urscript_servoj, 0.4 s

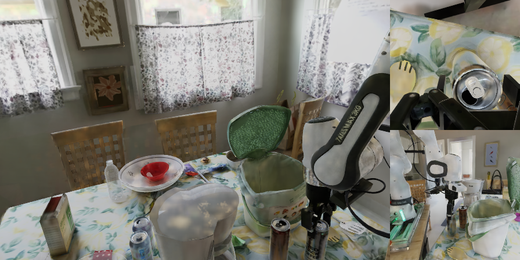R joints -11 -3 -10 -166 -6 159 1, 293 -107 136, -10 2 -99, 26 97 -1, 74. Camera 169 551 710, 62 -69 -37, -76 -65 -7
servoj([-0.1850, -0.0460, -0.1784, -2.9045, -0.0993, 2.7683, 0.0135])
rq_move(41)

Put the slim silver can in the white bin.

servoj([-0.1643, -0.0336, -0.2007, -2.8922, -0.0700, 2.7674, -0.0269])
rq_move(91)
